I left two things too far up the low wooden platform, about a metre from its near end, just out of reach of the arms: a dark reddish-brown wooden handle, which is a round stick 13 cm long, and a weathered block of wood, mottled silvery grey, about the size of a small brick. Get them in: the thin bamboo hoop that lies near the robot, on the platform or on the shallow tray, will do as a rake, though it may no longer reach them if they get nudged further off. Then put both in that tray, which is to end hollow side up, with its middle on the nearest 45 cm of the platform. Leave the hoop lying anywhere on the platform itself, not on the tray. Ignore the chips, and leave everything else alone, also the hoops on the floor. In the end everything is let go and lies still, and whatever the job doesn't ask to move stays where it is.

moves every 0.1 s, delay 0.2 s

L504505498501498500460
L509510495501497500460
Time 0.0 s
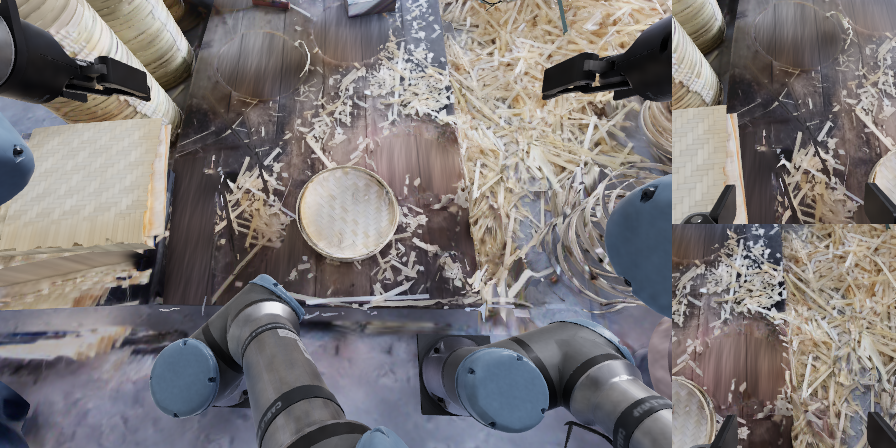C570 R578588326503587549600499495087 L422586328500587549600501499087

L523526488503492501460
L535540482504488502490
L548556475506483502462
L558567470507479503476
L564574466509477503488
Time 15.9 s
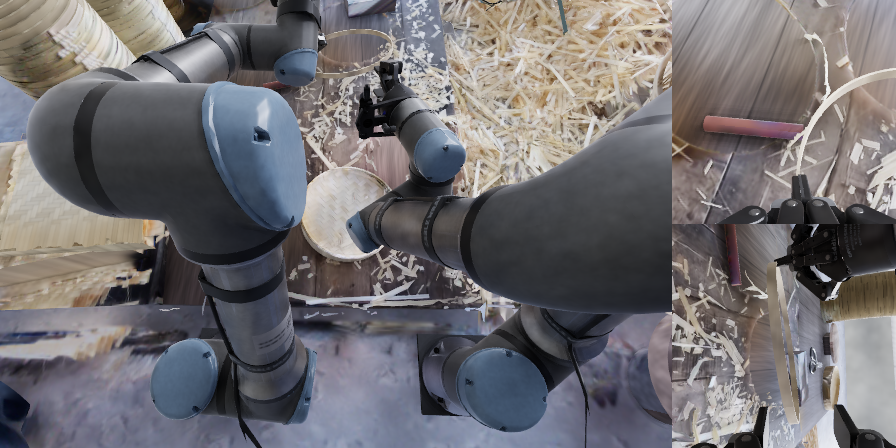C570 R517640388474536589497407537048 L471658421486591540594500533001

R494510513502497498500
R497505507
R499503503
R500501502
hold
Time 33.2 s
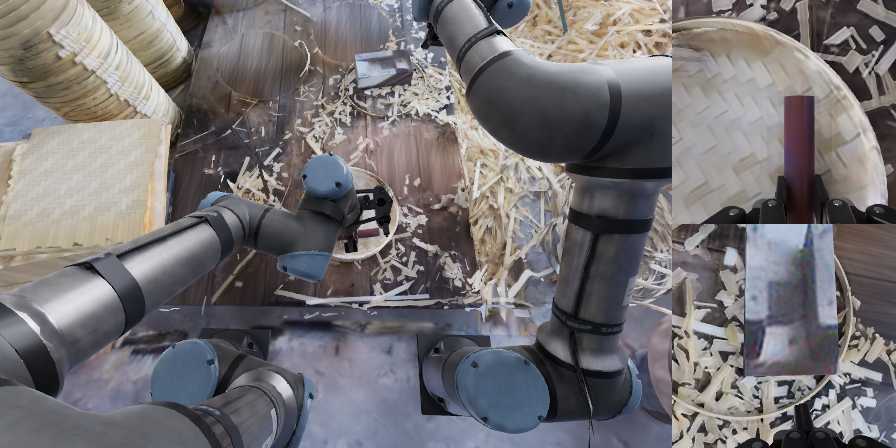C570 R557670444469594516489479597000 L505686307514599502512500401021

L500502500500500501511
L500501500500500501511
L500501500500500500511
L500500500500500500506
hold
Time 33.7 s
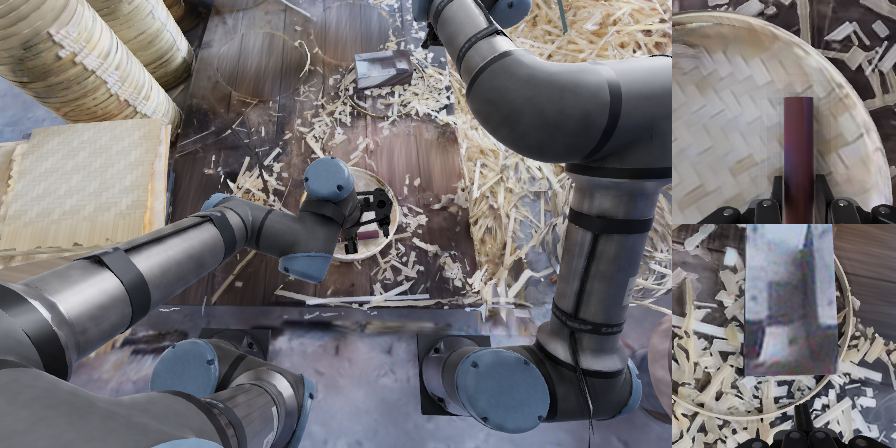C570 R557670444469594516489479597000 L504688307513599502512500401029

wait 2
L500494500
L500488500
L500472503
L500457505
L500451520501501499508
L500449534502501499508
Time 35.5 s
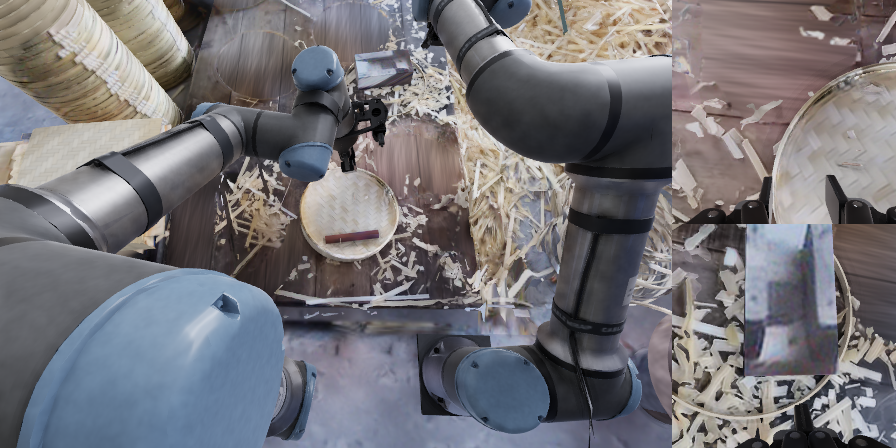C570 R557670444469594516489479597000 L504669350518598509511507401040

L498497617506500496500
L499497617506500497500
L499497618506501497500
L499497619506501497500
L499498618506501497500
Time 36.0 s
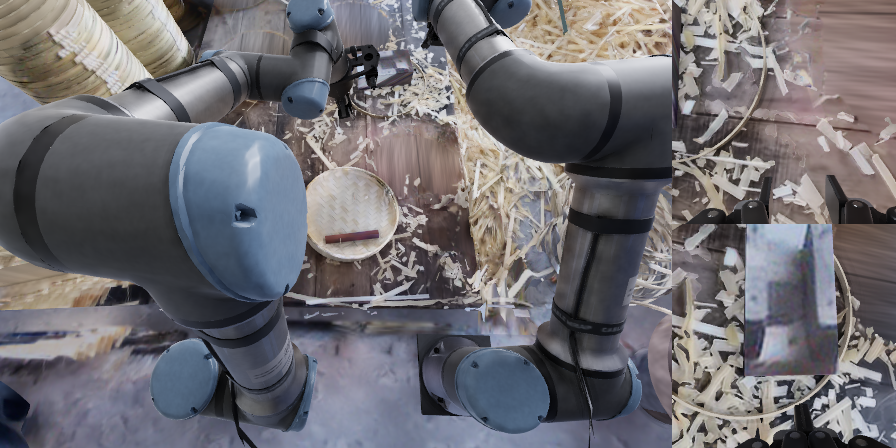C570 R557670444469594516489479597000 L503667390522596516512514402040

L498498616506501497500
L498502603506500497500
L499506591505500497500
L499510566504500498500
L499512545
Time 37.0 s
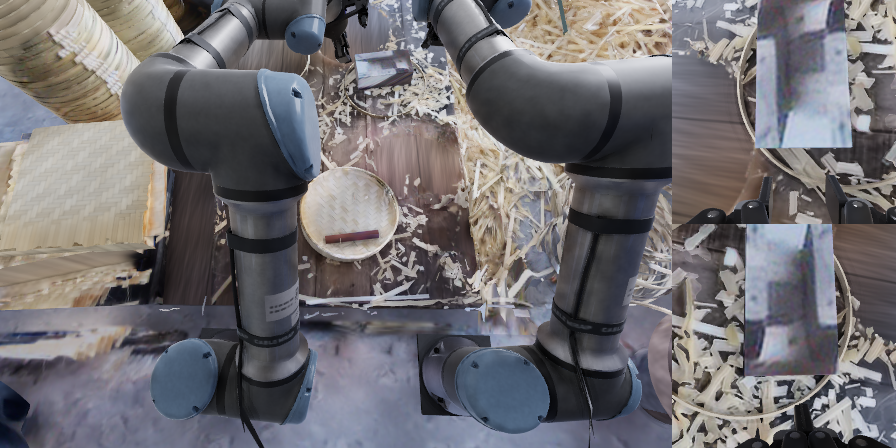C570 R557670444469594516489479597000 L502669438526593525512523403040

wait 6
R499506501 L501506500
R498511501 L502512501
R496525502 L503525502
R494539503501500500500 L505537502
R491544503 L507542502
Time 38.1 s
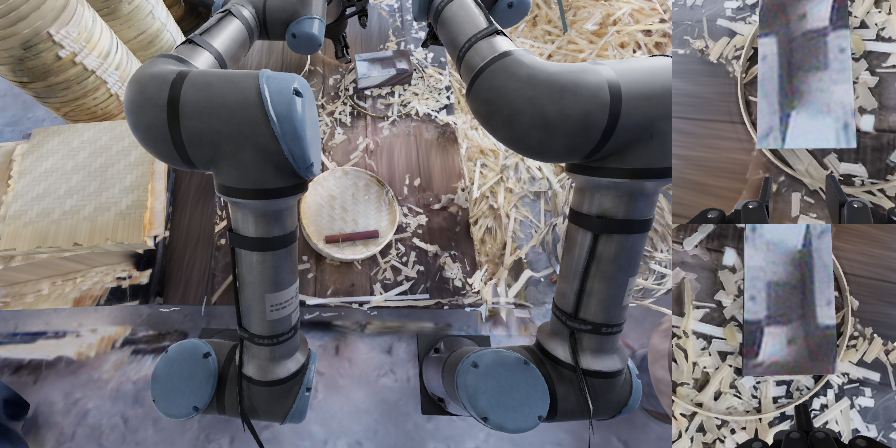C570 R557670444469594517489479597000 L502670439526593525512523403040

R490544502 L509543502
R490535501 L510534501
R489526500 L511525501
R491517499 L510516500
R492511499 L508509500
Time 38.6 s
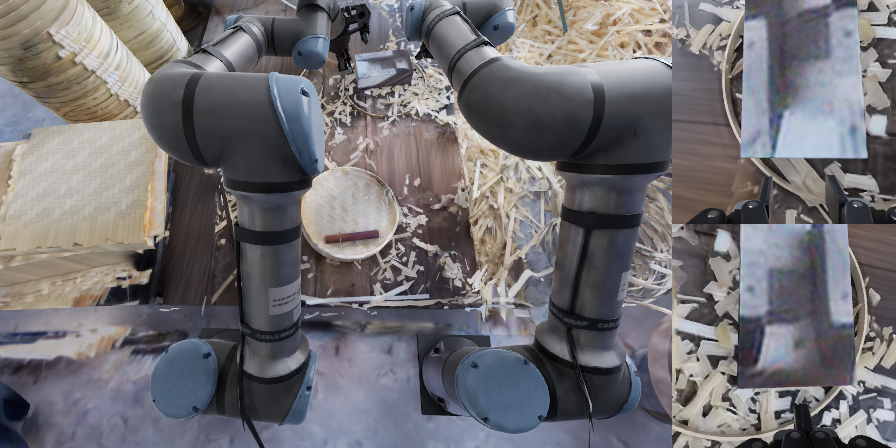C570 R555681445469593518489478597000 L503681440526593525511523403040

R494507499 L506504501
R496505499 L504501501
R498504499 L503500501
R499503499
R499503499
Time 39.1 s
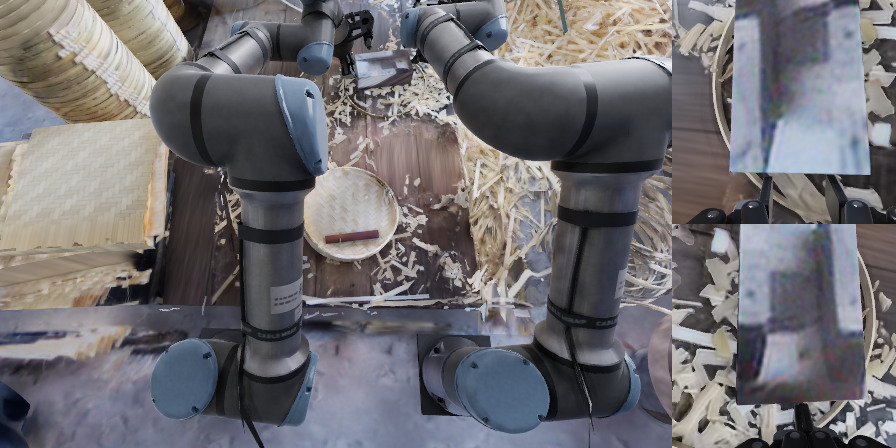C570 R553684445469593518489478597000 L505685440526593525511522403040

hold
hold
hold
hold
hold
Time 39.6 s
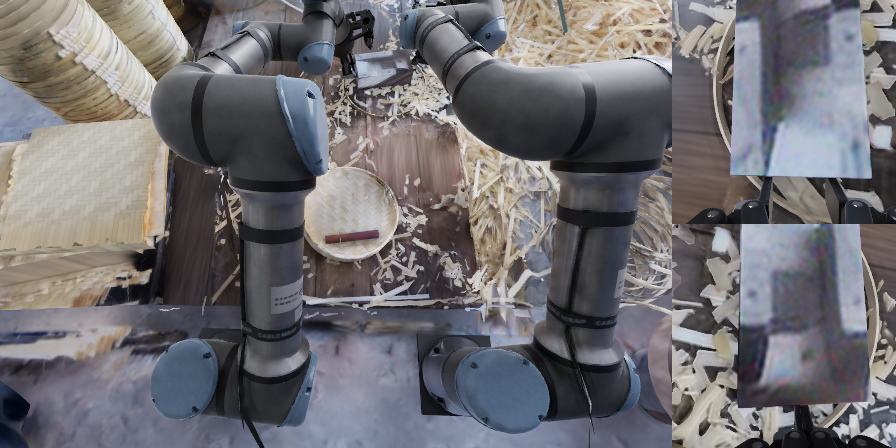C570 R552684445469593518489478597000 L506685440526593525512523403040

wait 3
R499499500
L501500500
R498499500
R498499500 L502500500
R497499500
R497499500 L502500500
R497499500 L502500500
R497499500 L503500500
R497499500 L503500500
R496499500 L503500500
R496499500 L503500499
R496499500 L503500499
R496499500 L503500499
R496499500 L503500499
R496499500 L503500499
R496499500 L503500499
R496499500 L503500499
R496499500 L503500499
R496499500 L503500499
R496499500 L503500499
R496497500 L503498499
R496495500 L503496499
R496486498 L502487497
R495477496 L502478495
R494463490 L500464489
R493452486 L499453485
R490451474 L496451473
R488451465 L493451464
R484461451 L490462451
R482471441 L487472440
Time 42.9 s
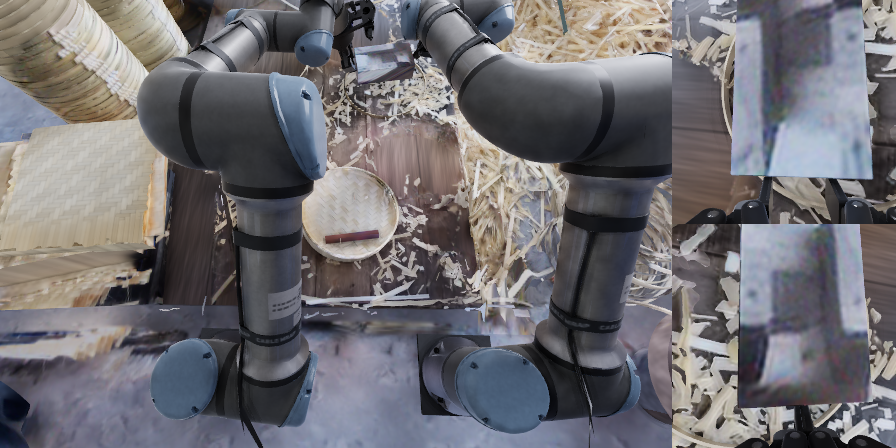C570 R551675441469594517489478597000 L505675437526593525512522403040

R480481432 L485482431
R478488426 L484489425
R478493421 L482493421
R477495419 L482495418
R477496418 L481496417
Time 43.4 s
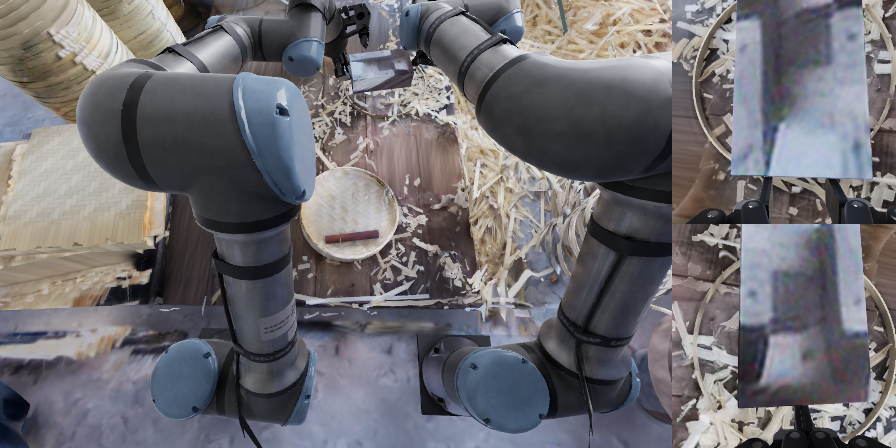C570 R547667423469594517489478597000 L501668419526594525512522403040

R477497418 L481497417
R477497418 L482497418
R478497419 L482498418
R478497418 L481498418
R478497417 L481498417
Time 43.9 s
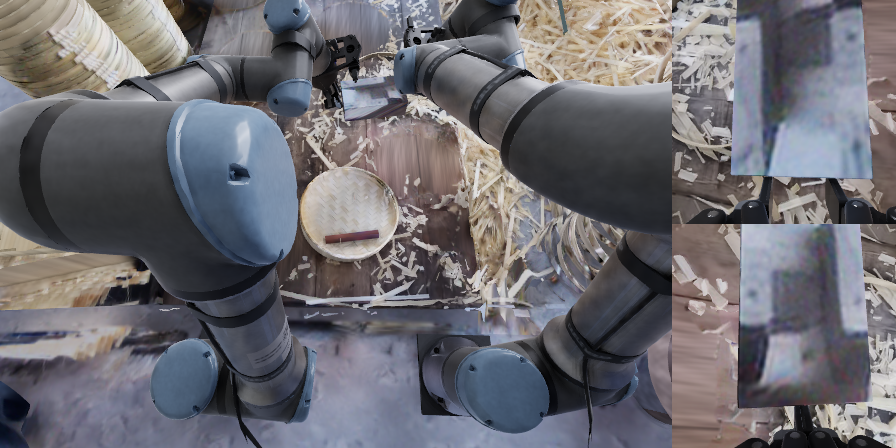C570 R541667399469594517489478597000 L495667394526594525512522403040

R478497417 L481498417
R478498418 L481498417
R478498418 L481498418
R479498419 L481498419
R479498418 L481499418
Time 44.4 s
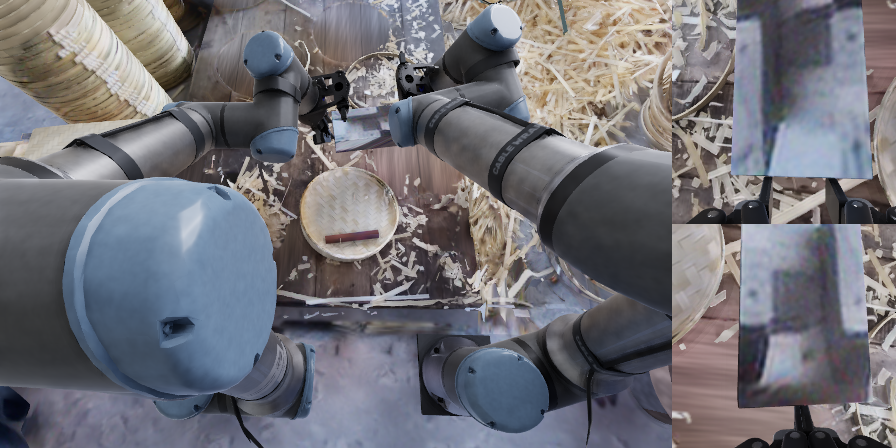C570 R536667374469594517489478597000 L489667370526593525512522403040

R479498417 L481499417
R479498419 L481500419
R480499421 L482500421
R482500430 L484502429
R484501438 L486503437
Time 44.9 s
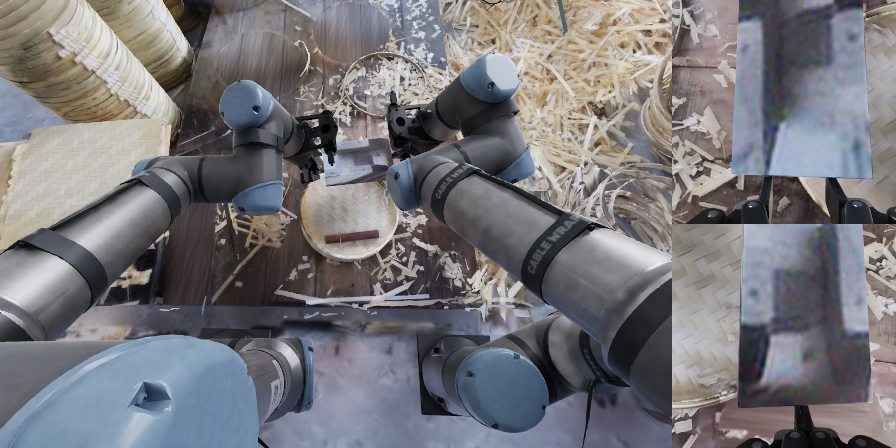C570 R530666349469594517489478597000 L484666345526593525512523403040

R488502453 L490503452
R491502466 L493503465
R494501479 L496502478
R496500489 L498502487
R497499495 L499501493
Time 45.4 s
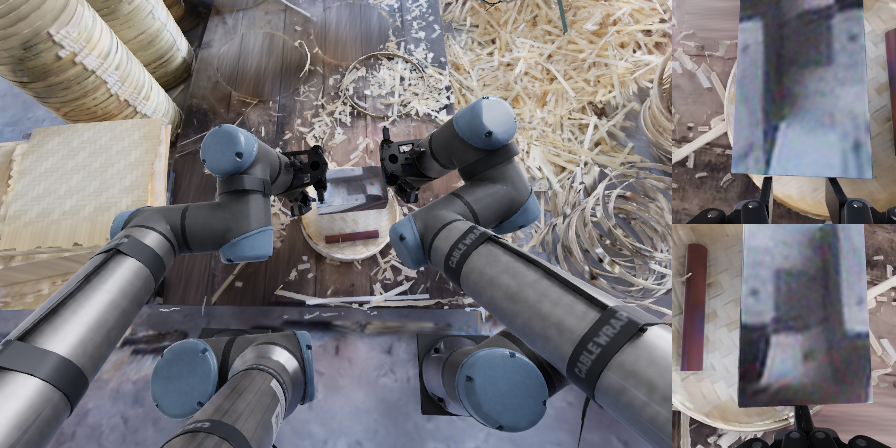C570 R526667332469594517489478597000 L480667328526593525512523403040

R498498498 L500500496
R499498500 L501500498
R499498500
R499498500
R499498500
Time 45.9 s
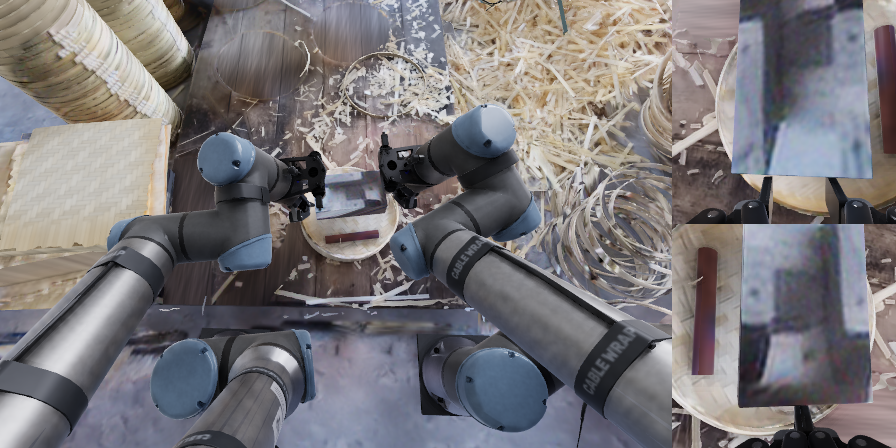C570 R525667330469594517489478597000 L479667326526593525512523403040

R499501501 L501504499
R499505501 L501507499
R499515501 L501517499
R499525501 L502526499
R499531501 L502532499
R499534500 L502536499
R499531500 L502532499
R499526500 L502527499
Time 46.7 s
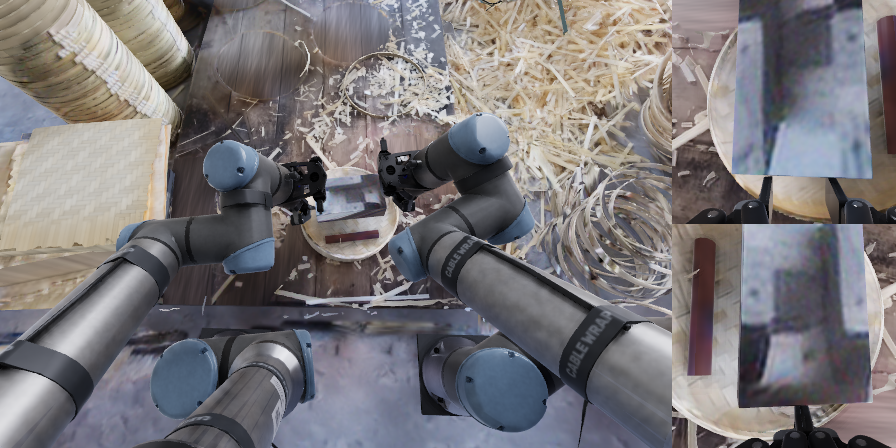C570 R525673330469594517489478597000 L479673326526593525512523403040

R499519500 L502520499
R499513500 L502514499
R499507500 L502508499
R499503501 L501505499
L501502499
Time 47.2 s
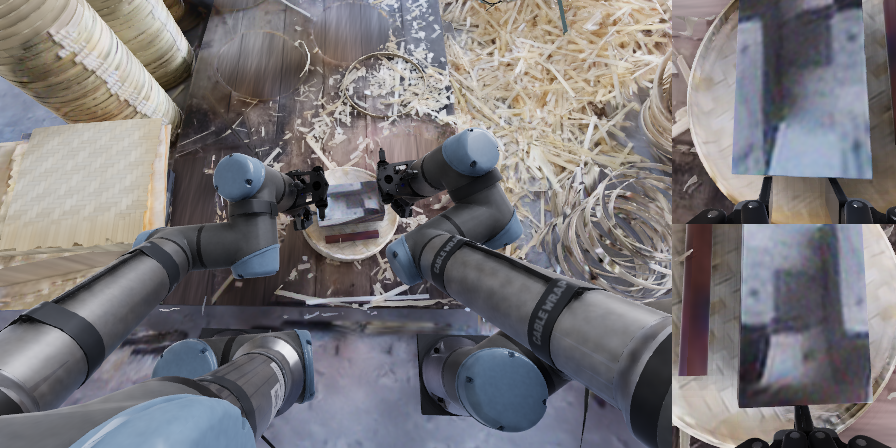C570 R526680330469594517489478597000 L479681325526593525512523403040

hold
R498499501
R498499501
R499499501
R499498501
R500498501 L500500500
R501498501 L499500500
R504497501 L496499500
R507496501 L493498499
R510487502 L491490498
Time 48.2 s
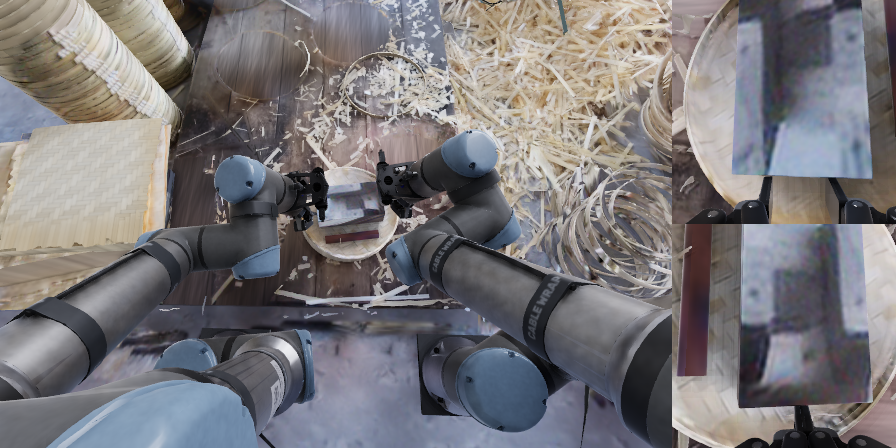C570 R526681330469594517489478597000 L479681325526593525512523403040

R512479502 L489482498
R515465502500500501540 L486467498500500500540
R518453502501500501540 L483454499500500500540
R527438503501500500540 L473438498500500500540
R535426504501500500540 L465426497500500500540
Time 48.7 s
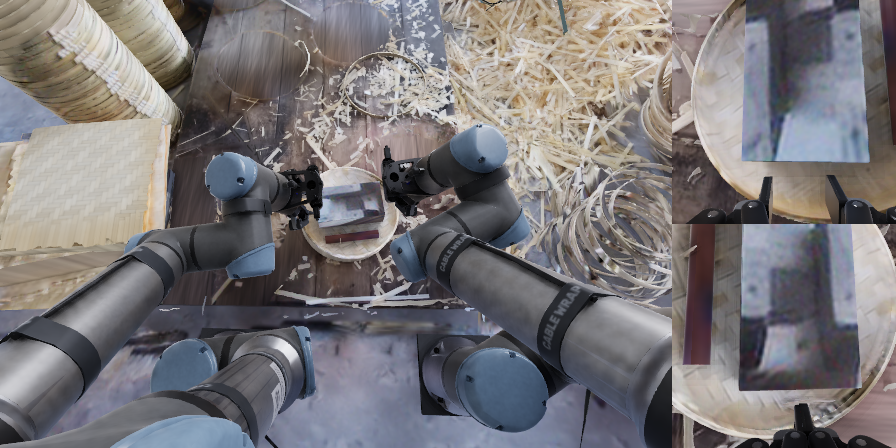C570 R528677330469593517488478597000 L477677325526593525511523403040

R542419504501500500540 L459420496500500500533
R546416503500500500540 L455417495500500500519
R541427502500500500540 L461429495500500500507
R535439501500500500540 L467441495500500500507
R524458501500500500540 L478460496
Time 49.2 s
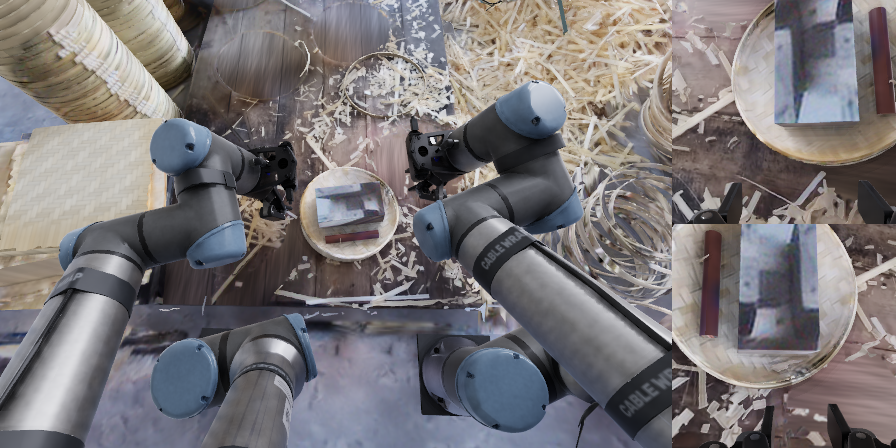C570 R538656331468593517488478597042 L467656325526593525511523403083

R515474501501500500532 L486475497
R509485501501501500516 L493486498
R505492501501501500508 L496493499
R503495501501501500505 L498497499
R502497501
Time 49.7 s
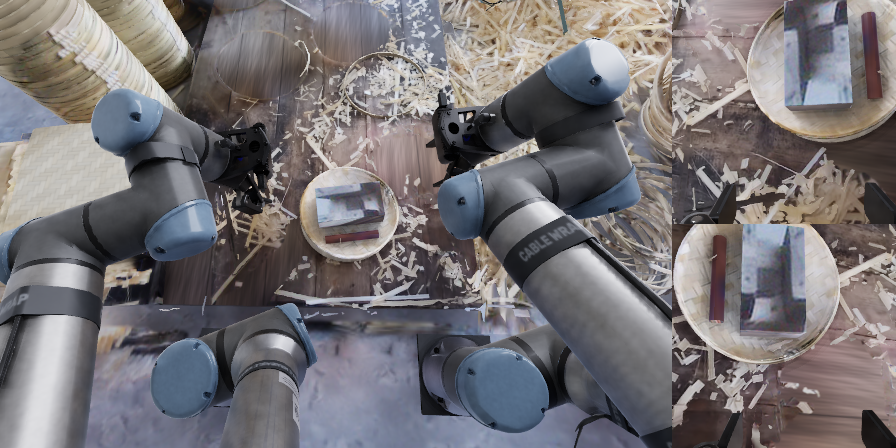C570 R545645332468593517488478597083 L460645324526593525511523403087

R502498500
hold
hold
hold
hold
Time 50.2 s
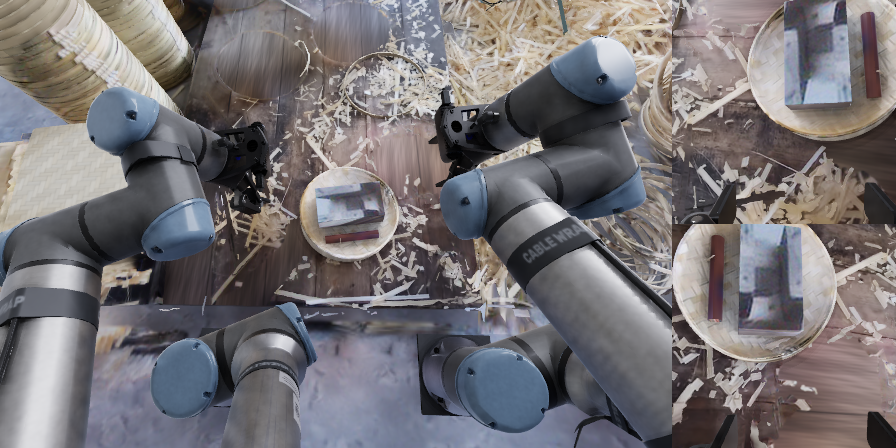C570 R545643332468593518489478597087 L460644324526593525511523403087

hold
hold
hold
hold
hold
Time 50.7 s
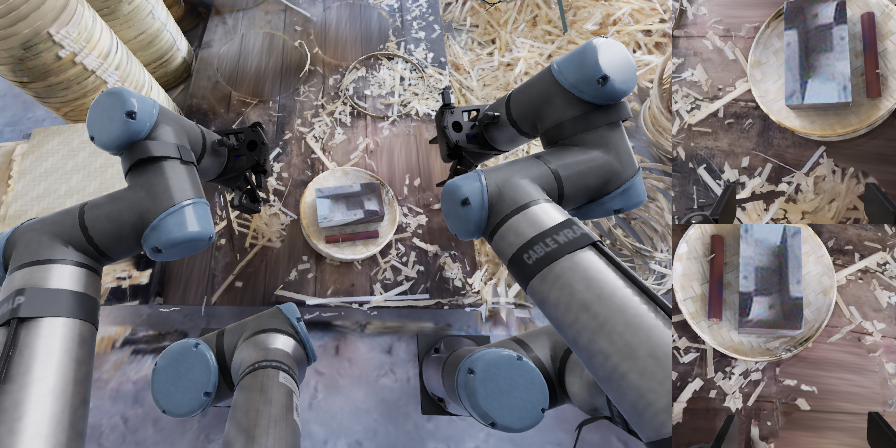C570 R545643332469593518489477597087 L460644324526593525511523403087

hold
hold
hold
hold
hold
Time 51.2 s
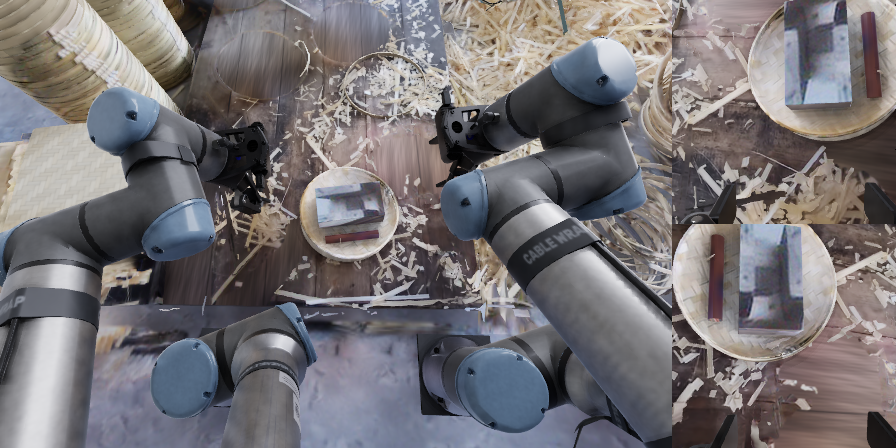C570 R545644332468593518489477597087 L460644324526593525511523403087

hold
hold
hold
hold
hold
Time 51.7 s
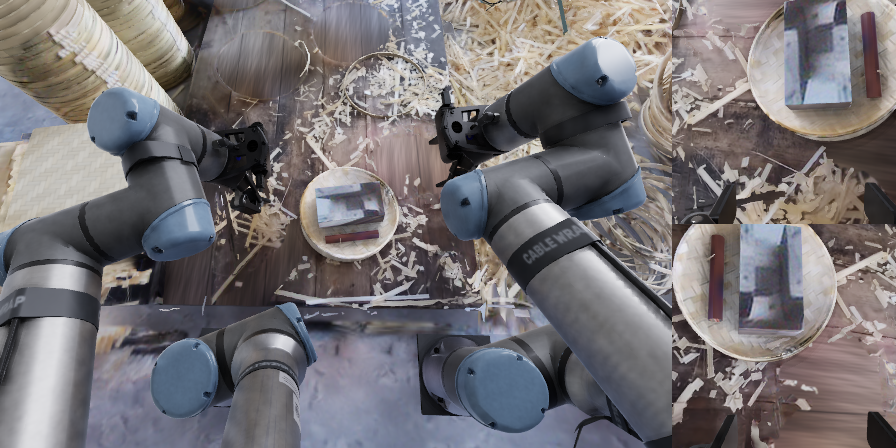C570 R545644332468593518489478597087 L460644324526593525511523403087

done
